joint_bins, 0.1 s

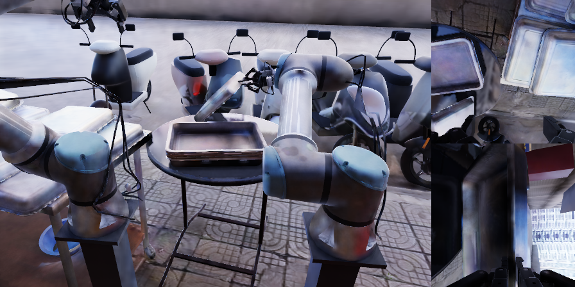R joints 83 -18 38 -112 -14 5, 917 -29 194, 13 96 -25, 7 24 97, 12. L joints 72 -127 112 -103 -81 -15, 372 376 514, 48 1 -88, 1 100 2, 88. Camera -578 -60 661, 87 9 -48, 11 -99 0

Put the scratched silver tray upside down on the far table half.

127 128 129 131 128 124 1 128 128 128 128 128 128 255
